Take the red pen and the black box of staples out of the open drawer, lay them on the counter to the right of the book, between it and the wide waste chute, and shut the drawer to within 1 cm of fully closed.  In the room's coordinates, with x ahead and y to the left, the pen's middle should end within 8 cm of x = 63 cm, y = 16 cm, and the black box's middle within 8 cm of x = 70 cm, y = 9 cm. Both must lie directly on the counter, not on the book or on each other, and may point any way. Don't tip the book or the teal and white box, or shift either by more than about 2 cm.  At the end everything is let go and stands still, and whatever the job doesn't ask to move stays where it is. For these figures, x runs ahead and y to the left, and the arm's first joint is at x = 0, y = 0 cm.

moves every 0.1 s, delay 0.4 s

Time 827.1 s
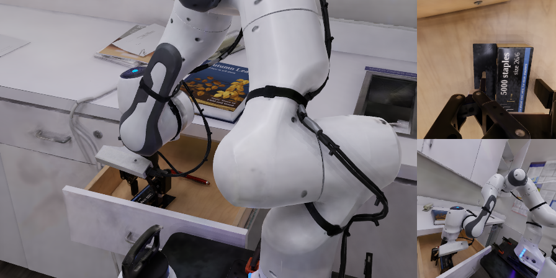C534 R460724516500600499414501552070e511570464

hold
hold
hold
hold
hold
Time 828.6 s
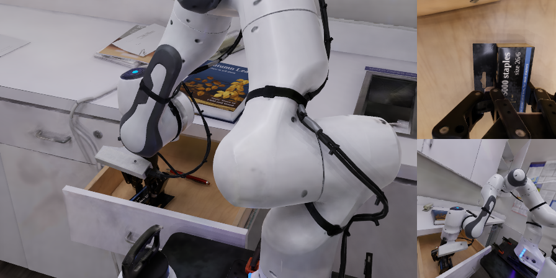C534 R459725516500600500414500552035e511571464

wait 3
R500494499
R500488499
R500470499
R501452500
R503435501
R506425499
R509422495
R511422490
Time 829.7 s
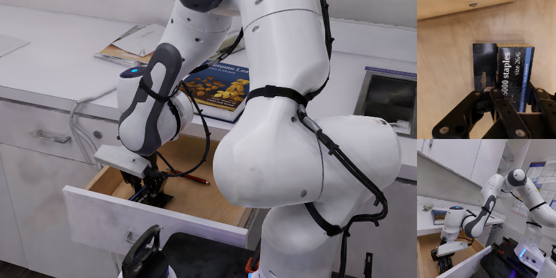C534 R458723516499600499415500552035e512570463

R512425488
R512426488
R515428490
R517429492
R527432497
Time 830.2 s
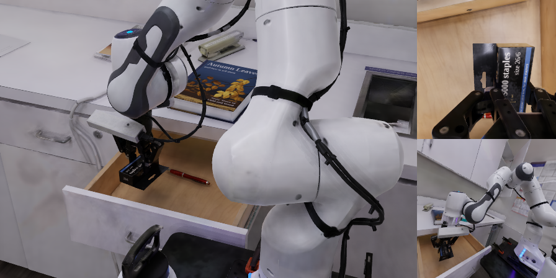C534 R456701519498600499415499553035e517558456

R536435502501498499490
R532453501
R524470497
R514485492
R507492490
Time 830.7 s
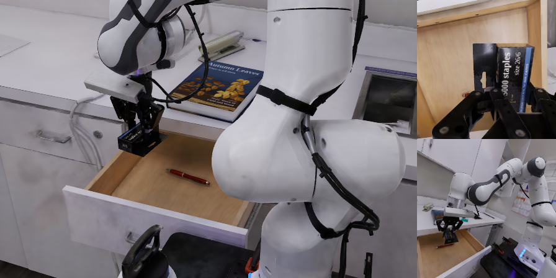C534 R459678520498600498415500552035e520546444

R506493491
R506492493
R506491495
R505492497
R503495499
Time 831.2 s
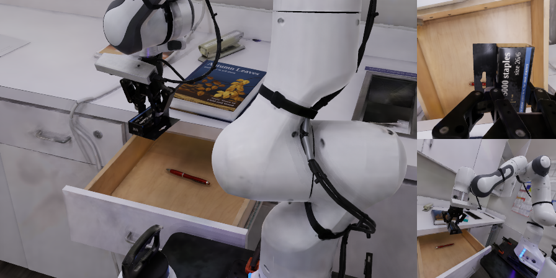C534 R464670521499600498414500551035e523542438

R501498500
hold
R499502502
R498503502
R498502502
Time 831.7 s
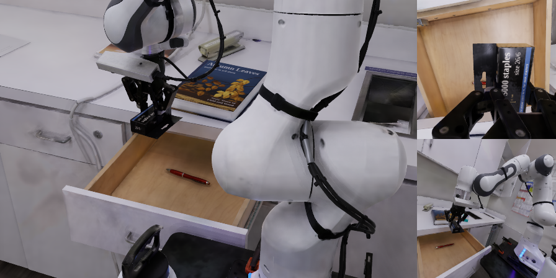C534 R466668519500600499414500551035e523540435

R498502502
R497502502
R497502502
R498502502
R498502502
R498502502
R498502501
R499501501
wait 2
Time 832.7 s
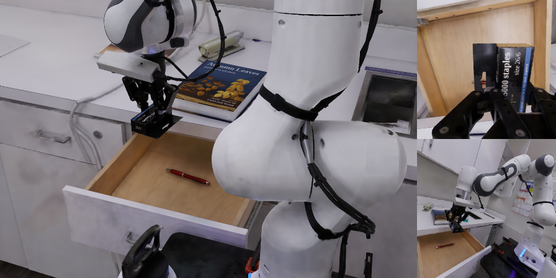C534 R466668519500600499414500551035e523540435

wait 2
R512495508
R525490514501499500490
R537486520500498500490
R533487516
R536488515
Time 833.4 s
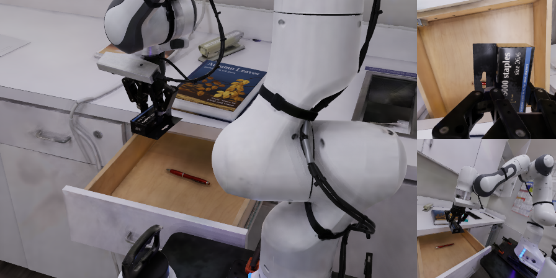C534 R466668519499600499414500551035e523540435

R538490513500498498490
R543491513499498497490
R536492509499498497490
R538492510
R539492511
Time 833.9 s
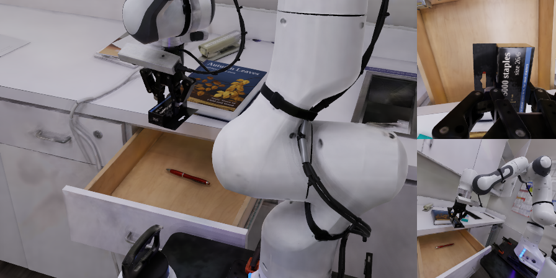C534 R476666527497600500413497549035e526540436

R543492513499498498490
R536493510
R537494511498499498490
R538495512498499498490
R541495515497498498490
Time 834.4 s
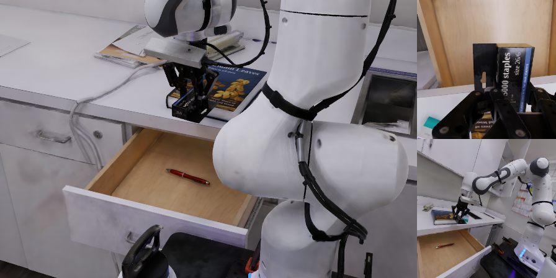C534 R490665533498600501412498548035e530540436

R533497512497498499490
R534498514497498499490
R535499515497498499490
R539499517497498499490
R532499514
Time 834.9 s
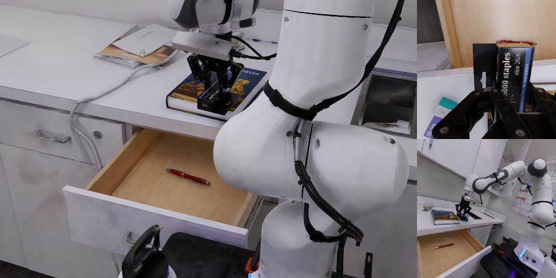C534 R504664539499600502411498546035e533540437

R534499515
R535500516498499499490
R540499518498498499490
R533500514497498499490
R535500515497498499490
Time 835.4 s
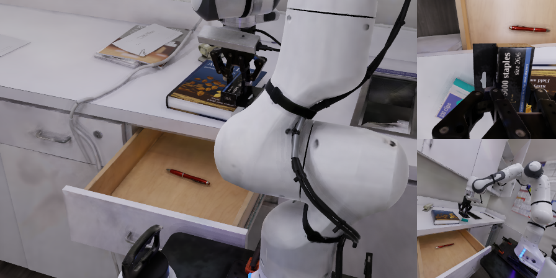C534 R517663545499600502410498544035e537542439

R536500516497498499490
R540500519497498499490
R533500515497499499490
R535500516497499499490
R536501517497498499490
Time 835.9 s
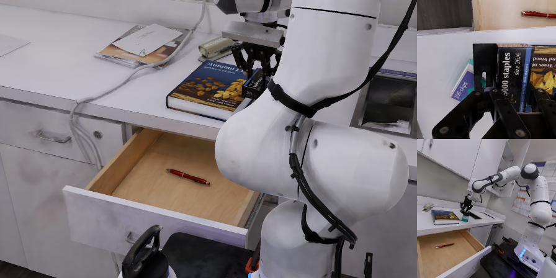C534 R530662551498600502409498542035e541545442

R541500519497498498490
R534501515498498498490
R536501517498498498490
R537501517497498498490
R542500519497498498490
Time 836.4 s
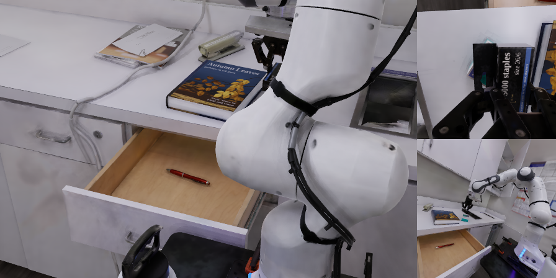C534 R543662557498600502409497541035e545548446

R535501516497498498490
R537505517497498498490
R539508518497498498490
R543510520497497498490
R535509516497498497490
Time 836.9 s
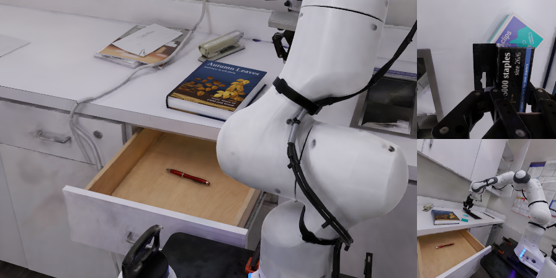C534 R556661564498600502408497539035e550553450

R531520514497498497490
R527530513497499497490
R525537512497498497490
R522532509497499496490
R517531507497499496490
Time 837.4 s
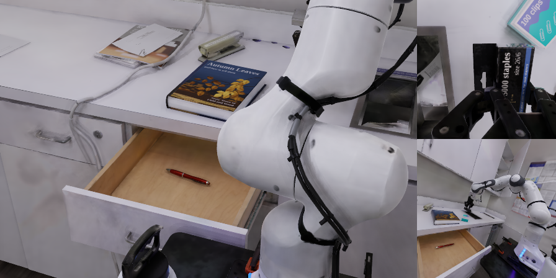C534 R569663570497600502407496537035e554560454

R512528505498499496490
R509525504499499495490
R508523504499499495490
R508520503499499495490
R507516503499499495490
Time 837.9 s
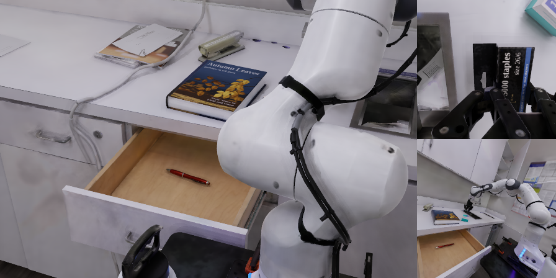C534 R575673572495600500407495537035e558568459

R508514503499499495490
R507513502499499494490
R507513502499499494490
R507514502499499494490
R507511502499499494490
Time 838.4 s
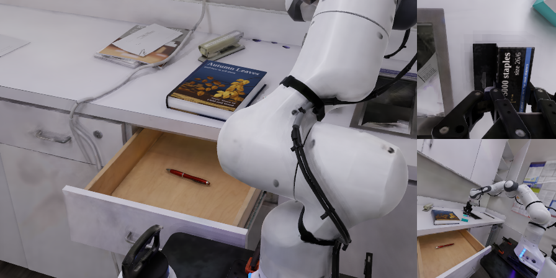C534 R575680573494600500407495537035e559572461

R507509502499499494490
R507506502499499494490
R506504502499499494490
R506504502499499494490
R506504502499499494490
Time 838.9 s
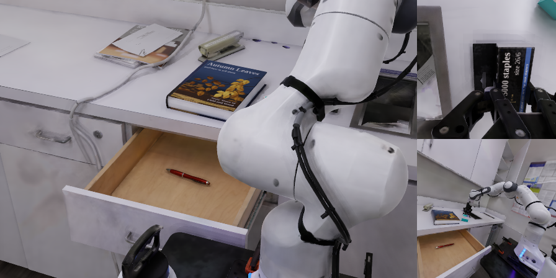C534 R576684573494600500407495537035e559574462

R504504502499499495490
R502503501
R502501501
hold
hold
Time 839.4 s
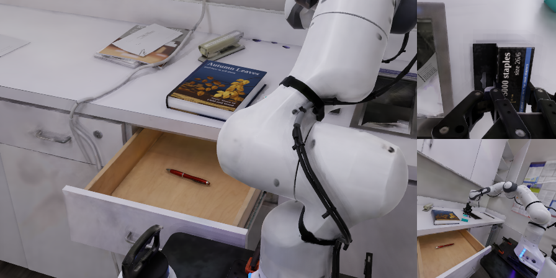C534 R577684573497600499406498535035e559574463

hold
hold
hold
R499500498
R499500498
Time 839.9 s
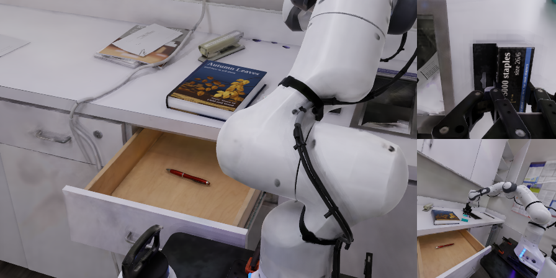C534 R577685574500600499406500535035e558575463

R499500498
R499500498
R499500498500500501524
R499500498500500501524
R499499498500500501524
R499499498500500501516
R499476498500500501507
R499453498
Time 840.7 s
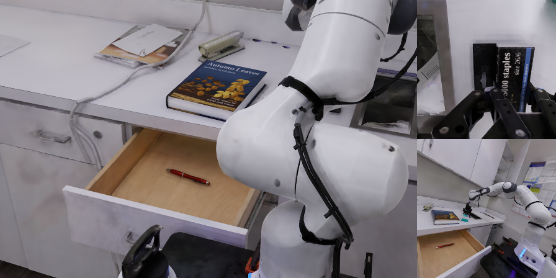C534 R577685574500600499407500536038e558575463

R493433493
R487421487
R476436477501496501500
R466457468503493502500
R460477458504490503500
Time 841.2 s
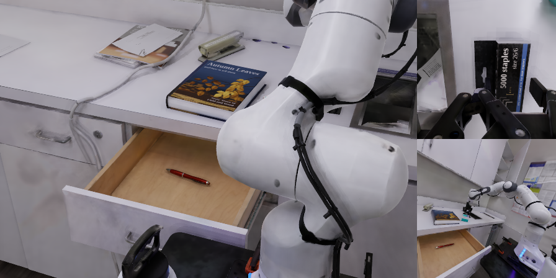C534 R578680574500600500407500536058e557572462

R458494454505488503500
R459502452506487502500
R460505450506487502500
R471503459505491502500
R472502459505491502500
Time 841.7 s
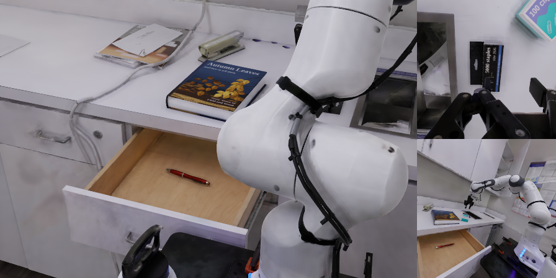C534 R569659571501600504405500531058e554559454

R471501460506490502500
R466502459507489502500
R474500466505491501500
R473500464505491501500
R472499464506491501500
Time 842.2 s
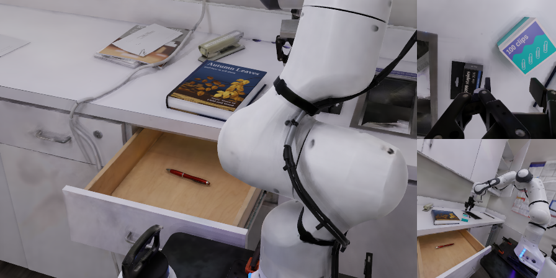C534 R557662560500600509402498519058e550548444

R468500462507490501500
R476499467506492501500
R476499466506492501500
R475498466507491501500
R471499463507490500500
